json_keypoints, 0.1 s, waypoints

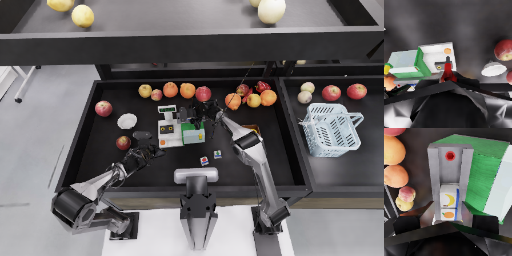R 508 4 163, 43 37 -82, -87 -7 -49, 43. L 304 180 205, 62 -7 -78, 10 100 -2, 12. Camera -160 -4 1084, 54 0 -84, -3 -100 -2
{"right": {"points": [455.7, -40.8, 262.1, 534.9, 5.8, 178.9, 480.3, 1.3, 148.1]}, "left": {"points": [229.6, 188.7, 299.2, 305.2, 196.1, 204.8, 302.0, 163.8, 205.4]}}

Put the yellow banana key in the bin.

{"right": {"points": [461.3, -42.5, 248.3, 540.6, 4.1, 164.8, 484.9, 0.0, 134.0]}, "left": {"points": [229.8, 188.6, 299.3, 304.8, 190.0, 205.1, 302.8, 170.1, 205.4]}}
